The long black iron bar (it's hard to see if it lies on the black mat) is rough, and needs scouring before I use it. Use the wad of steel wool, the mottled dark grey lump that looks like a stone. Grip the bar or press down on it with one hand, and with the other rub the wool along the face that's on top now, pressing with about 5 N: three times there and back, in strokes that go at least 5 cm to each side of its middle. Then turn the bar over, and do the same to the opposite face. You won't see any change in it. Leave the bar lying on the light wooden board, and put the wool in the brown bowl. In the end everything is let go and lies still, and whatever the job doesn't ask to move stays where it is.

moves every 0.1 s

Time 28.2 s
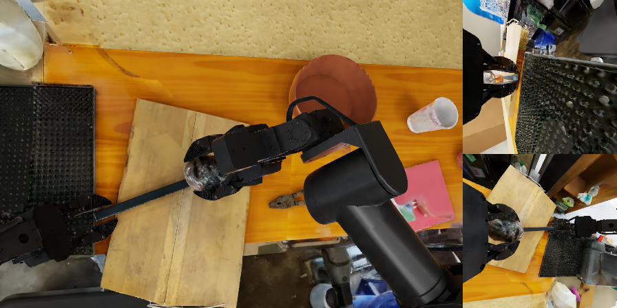C569 R543691280452587484467499594050e620634218 L511706265570565528463500593020e398646206

R458524480500494500490 L499500501500500500476
R475523486499497500490 L499500501500500500484
R488518492 L499499501500500500485
R498513498 L499499501500500500485
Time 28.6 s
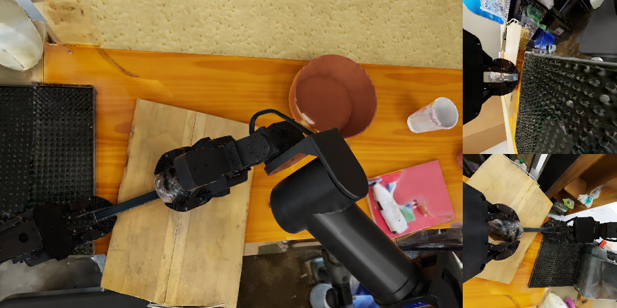C569 R534699276453586482464499593050e617639219 L511706266570565528463500593016e398646206

R499510499
R500506500
R500505499
R500503499
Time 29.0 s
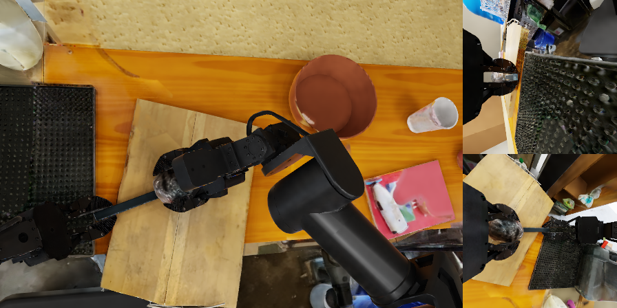C569 R534701276452586482464499593050e616639219 L511706266570565528463500593016e398646206

R500503499
R500502499
R500502499
R500502499
R500502499
R500502499
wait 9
R508500503
R516499506500502499490
R527499511500505499490
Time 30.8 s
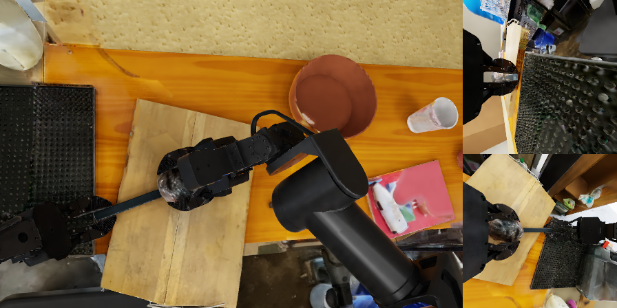C569 R537701277453586483464499593050e617639219 L511706266570565528463500593016e398646206

R532500514500506499490
R529500514500505500490
R525500512500504500490
R507500503500502500490
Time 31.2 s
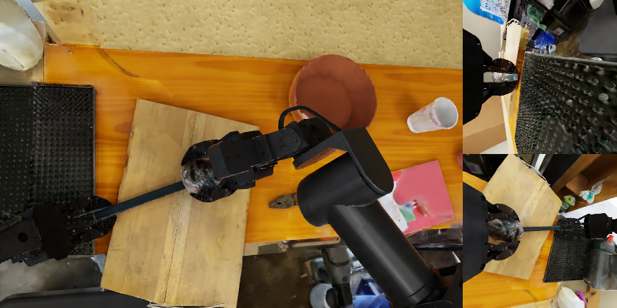C569 R547701281452586485470499595050e620637216 L511706266570565528463500593016e398646206

R490500495500499499490
R473499488500495500490
R463499483499493500490e485514508
R459500481499493500490e482517509
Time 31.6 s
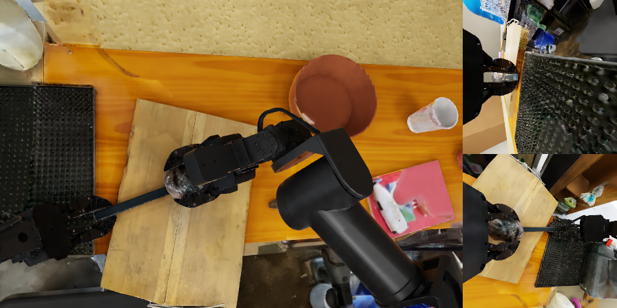C569 R537701277454587483465500593050e616640219 L511706266570565528463500593016e398646206

R456500479499493501490
R459500480499493501490
R462499481500493501490
R469500484500495500490
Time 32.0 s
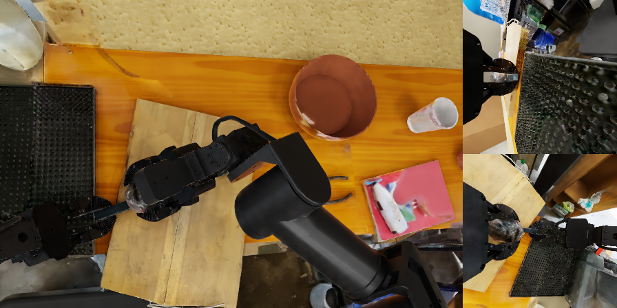C569 R521701271455587479457499590050e610644223 L511706266570566528463500593016e398646206

R475500487500496500490
R495499497500499500490
R513499505500502500490
R529499513500504500490e513499489
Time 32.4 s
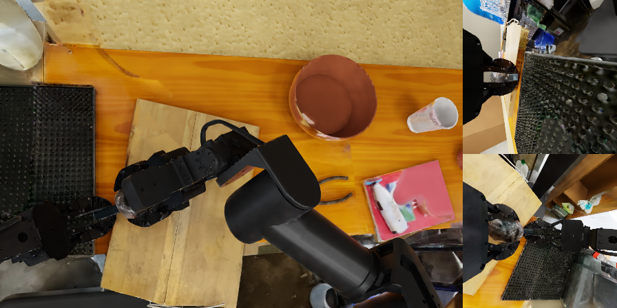C569 R520701270455586478456499590050e609645223 L511706266570566528463500593016e398646206

R537500517500506500490e516498487
R542500520500508500490
R544500521500508499490
R543500520500508499490
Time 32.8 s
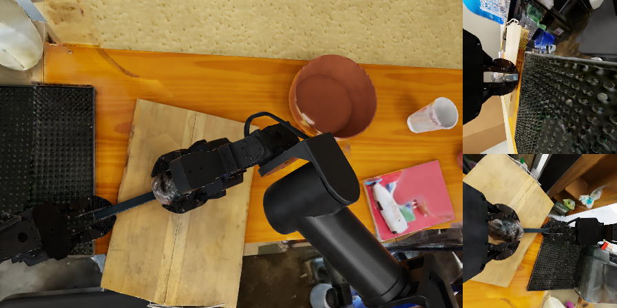C569 R536701276453586482464499593050e615643218 L511706266570566528463500593016e398646206

R540500518500507500490
R534500516500506500490
R528500514500505499490
R507500504500501500490
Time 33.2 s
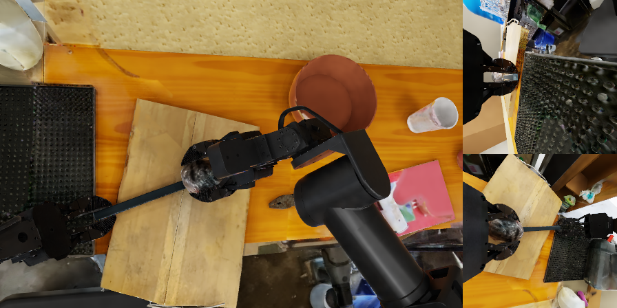C569 R547701281452586485470499595050e619641216 L511706266570566528463500593016e398646206

R490499495500499500490
R473499488500496500490
R464500483499494500490e485514507
R459500481499493500490e481515509
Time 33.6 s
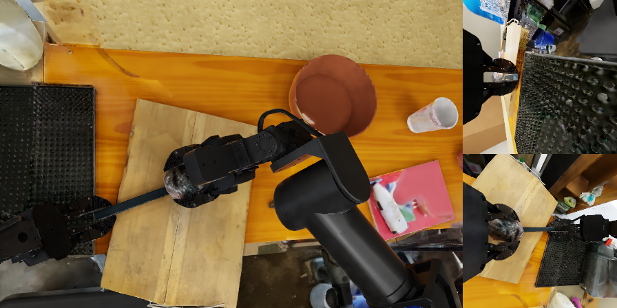C569 R537701277453587483465500594050e615644218 L511706266570566528463500593016e398646206

R456499480500492501490
R459500480500492501490
R462500481499493500490
R469499485499495500490
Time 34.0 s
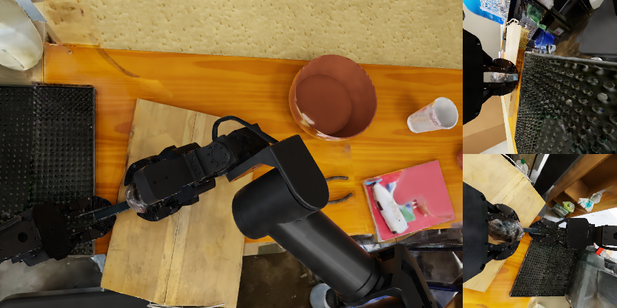C569 R521701271455587479457500590050e608647222 L511706266570566528463500593016e398646206

R474499487500495500490
R496499497500499500490
R513499504500502500490
R530499513500505500490
